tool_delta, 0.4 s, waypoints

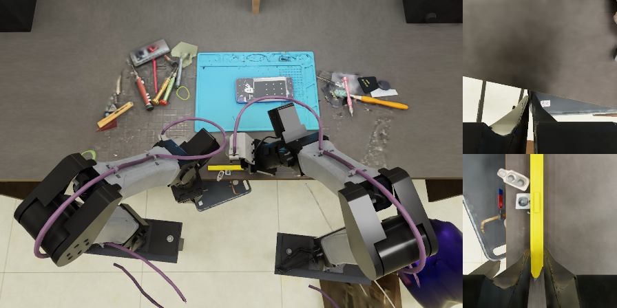R 34 856 210, -73 69 -1, -1 0 100, 11. L -104 896 135, 0 100 -1, 94 0 34, 3. Camera 875, 0 96 27, 100 1 0

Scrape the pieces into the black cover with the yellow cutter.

R498467499499497501490 L502494500500500500497
